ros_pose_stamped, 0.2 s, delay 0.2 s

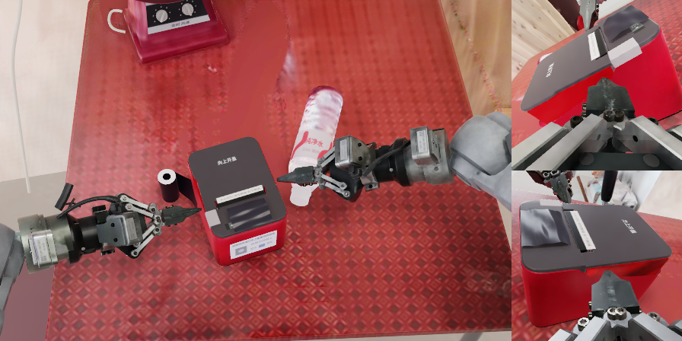R 609 -46 95, 14 90 -40, 95 -1 31, 0. L 567 83 90, 31 -92 -23, -82 -14 -55, 0. Camera 113 20 914, 53 -3 -85, -5 -100 0
right_pose: {position: {x: 0.6092, y: -0.0458, z: 0.0950}, orientation: {x: -0.531, y: -0.647, z: -0.471, w: 0.278}}
right_gripper: {position: 0.0000}
left_pose: {position: {x: 0.5667, y: 0.0829, z: 0.0900}, orientation: {x: 0.473, y: -0.626, z: 0.589, w: 0.194}}
left_gripper: {position: 0.0000}

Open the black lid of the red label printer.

right_pose: {position: {x: 0.6032, y: -0.0353, z: 0.0933}, orientation: {x: -0.529, y: -0.650, z: -0.469, w: 0.280}}
left_pose: {position: {x: 0.5701, y: 0.0764, z: 0.0928}, orientation: {x: 0.472, y: -0.623, z: 0.593, w: 0.191}}
